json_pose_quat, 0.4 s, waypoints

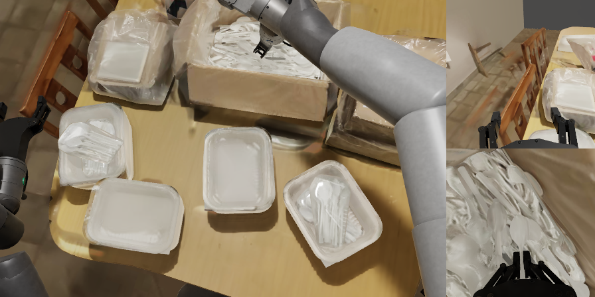R 648 -244 81, 35 -9 -93, 51 -81 27, 5. L 593 285 237, 95 -16 -26, -16 -99 0, 72. Camera 141 -48 916, 33 -2 -94, -30 -95 -9
{"right": {"position": [0.648, -0.244, 0.081], "rotation": [0.096, 0.940, 0.289, 0.156], "gripper": 0.005}, "left": {"position": [0.593, 0.285, 0.237], "rotation": [0.049, 0.790, -0.064, 0.607], "gripper": 0.072}}

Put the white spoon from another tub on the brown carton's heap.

{"right": {"position": [0.650, -0.244, 0.083], "rotation": [0.098, 0.939, 0.290, 0.158], "gripper": 0.000}}
